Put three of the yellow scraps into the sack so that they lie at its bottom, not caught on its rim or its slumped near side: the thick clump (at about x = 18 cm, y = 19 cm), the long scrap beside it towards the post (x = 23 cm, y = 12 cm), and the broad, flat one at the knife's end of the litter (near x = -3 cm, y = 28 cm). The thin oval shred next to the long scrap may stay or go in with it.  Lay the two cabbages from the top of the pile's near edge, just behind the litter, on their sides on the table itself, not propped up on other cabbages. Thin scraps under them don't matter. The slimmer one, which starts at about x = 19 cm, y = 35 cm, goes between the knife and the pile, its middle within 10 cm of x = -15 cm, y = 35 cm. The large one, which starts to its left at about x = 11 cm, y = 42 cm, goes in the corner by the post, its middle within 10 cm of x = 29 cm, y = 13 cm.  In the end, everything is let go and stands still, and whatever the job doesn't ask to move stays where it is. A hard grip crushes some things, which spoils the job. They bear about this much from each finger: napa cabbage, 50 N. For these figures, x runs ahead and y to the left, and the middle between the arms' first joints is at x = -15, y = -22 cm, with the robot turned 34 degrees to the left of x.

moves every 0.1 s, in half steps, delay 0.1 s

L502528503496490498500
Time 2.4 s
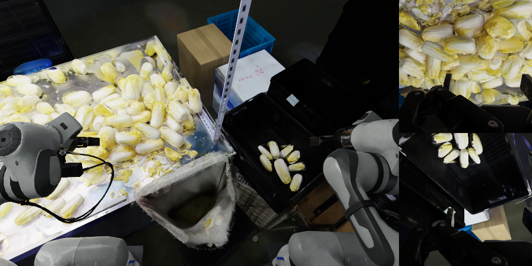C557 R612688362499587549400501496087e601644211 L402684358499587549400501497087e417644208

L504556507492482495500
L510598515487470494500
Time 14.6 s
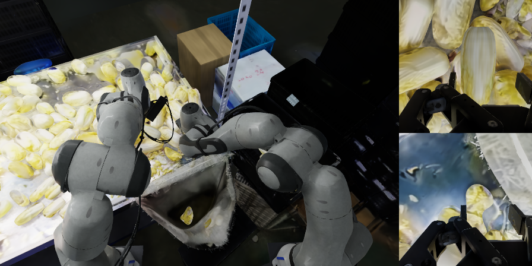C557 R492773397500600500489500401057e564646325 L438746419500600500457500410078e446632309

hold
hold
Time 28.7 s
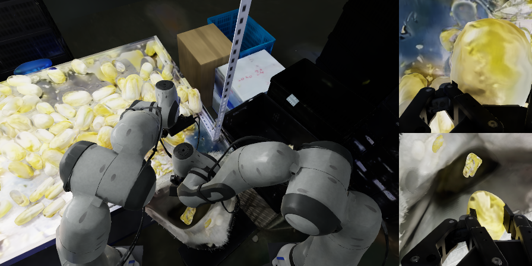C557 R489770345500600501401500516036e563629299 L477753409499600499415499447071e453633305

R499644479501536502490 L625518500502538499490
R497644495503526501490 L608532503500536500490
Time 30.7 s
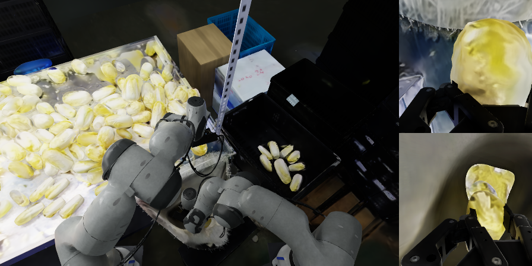C557 R487879347497600498410498544036e536717319 L499776408500600500405500468071e465648313

hold
hold
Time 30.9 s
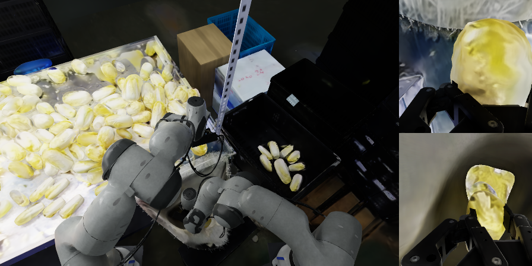C557 R487879347497600498410498544036e536717319 L499776408500600500405500468071e465648313

R499500498500500500517 L500500500501500502516
R500498500500500500517 L500498500501500502516
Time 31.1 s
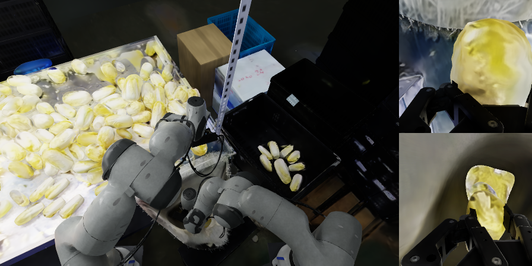C557 R487879347497600498410498544036e536717319 L499776408500600500405500468071e465648313

R495468492499506503517 L500468500501500502516
R491438482499512506510 L500440500500500500511
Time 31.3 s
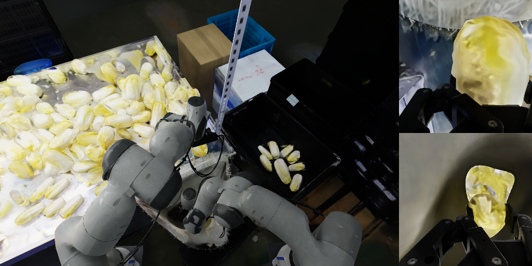C557 R487878347496600498411497545052e535715319 L500774409500600501405500468085e465646312

R490406473499514506500 L498400497
R496396472498514504500 L495382496
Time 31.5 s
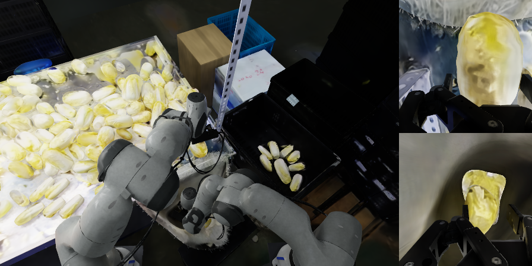C557 R485869344494600498413496550053e534706319 L500764409501600500405501468087e462642309

R499394472497510502500 L484372489
R502392473496506500500 L472374482
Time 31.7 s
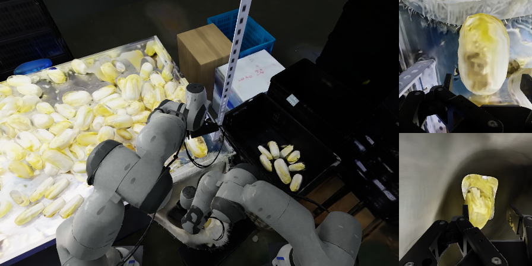C557 R484858341493600497415495553053e533695319 L499749409501600500405501468087e457637306

R508378476492500495500 L432410463499498503500
R514366477491496489500 L401444444
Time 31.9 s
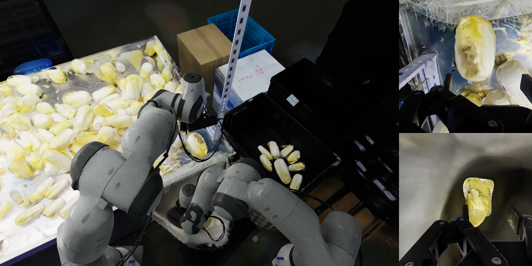C557 R484846339494600495415497553053e534683318 L494737406501600500405500468087e451630301

R517356482489490486500 L379484432501496502500
R519358488490486485500 L380496433
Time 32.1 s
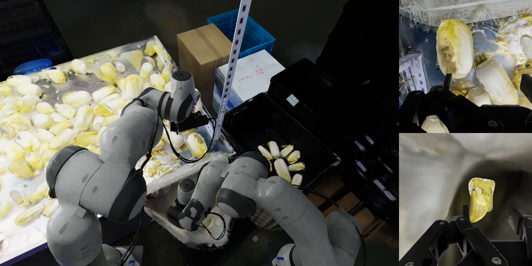C557 R486831337499600491414504550053e537669316 L481735399500600499406500466087e441624296

R518362496496488490500 L380506433
R515362502501492494500 L382506432500498500500
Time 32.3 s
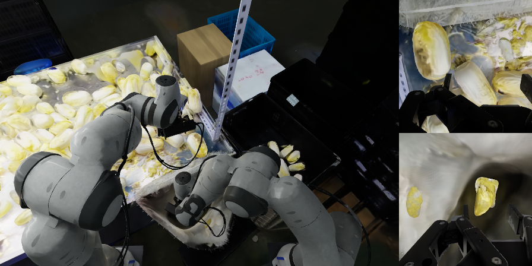C557 R487816337503599488412508546053e542657313 L469735393500600500406500466087e430620290

R514360503504496500500 L380502433
R509360504506500501500 L379500434501496502500
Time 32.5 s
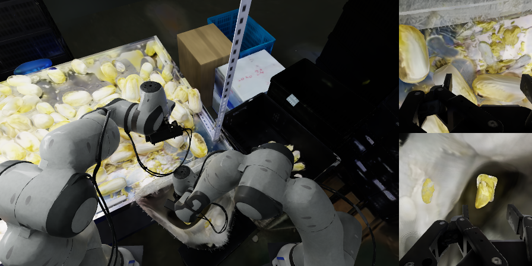C557 R488802337503599490411508544053e548646309 L456735386500600499406500465087e418618285

R503360505507502503500 L389502440
R503362501 L400504442e426502431
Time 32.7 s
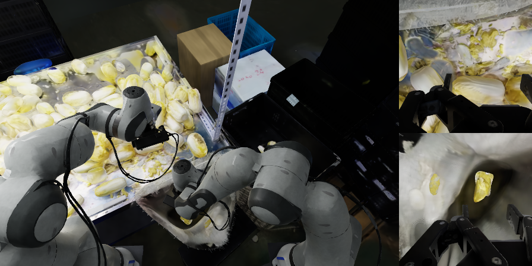C557 R488787338502600492411505545053e555637303 L444735379500600499407500463087e407617279

R500372500 L428502460e459504446
R501380502500500500500 L451502474501500502500
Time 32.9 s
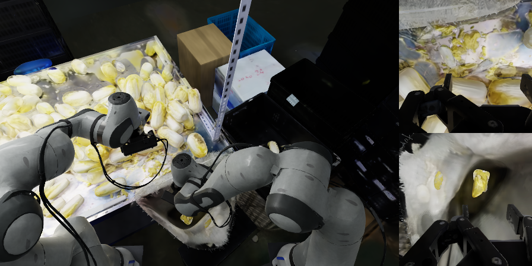C557 R487773338502600492411505545053e562630298 L435735375500600499407500463087e401618273

R500416500 L484502489
R502446499 L495504496
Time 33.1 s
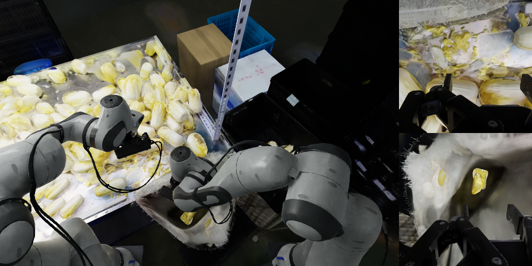C557 R487762338501600493411504545053e567626295 L433735373500600500407500463087e400618271

R500484500
hold
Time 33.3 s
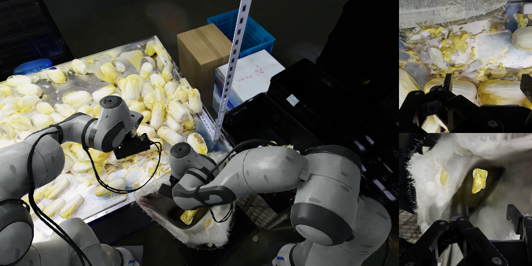C557 R487760338501600492411505545053e569625293 L433735373500600500407500463087e399618270

hold
hold
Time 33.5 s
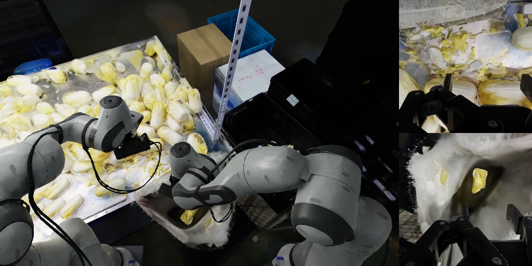C557 R488760338501600492411505545053e569625293 L433735373500600500407500463087e399618271

hold
hold
hold
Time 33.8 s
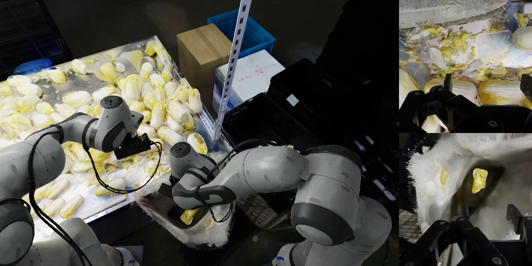C557 R487760338501600492411505545053e569625293 L433735373500600500407500463087e400618271

hold
hold
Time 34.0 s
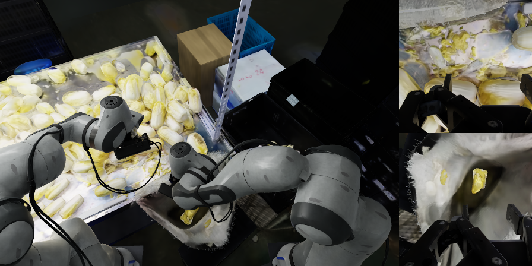C557 R487760338501600492411505545053e569625293 L433735373500600500407499463087e400618271

hold
hold
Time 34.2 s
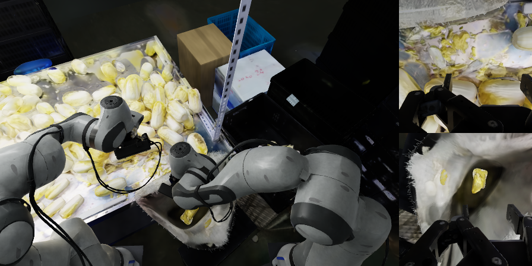C557 R487760338501600492411505545053e569625293 L433735373500600500407499463087e400618271

hold
hold
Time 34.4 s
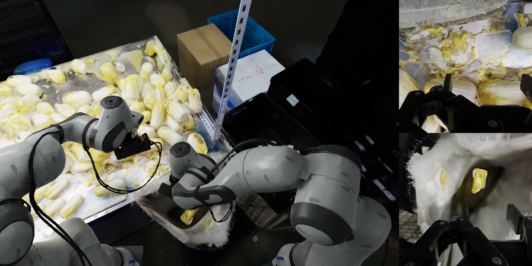C557 R487760338501600492411505545053e569625293 L433735373500600500407499463087e400618271

hold
hold
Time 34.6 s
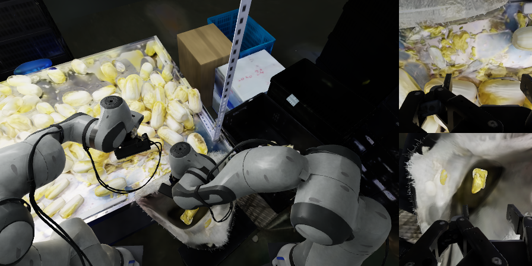C557 R487760338501600492411505545053e569625293 L433735373500600500407499463087e400618271

hold
hold
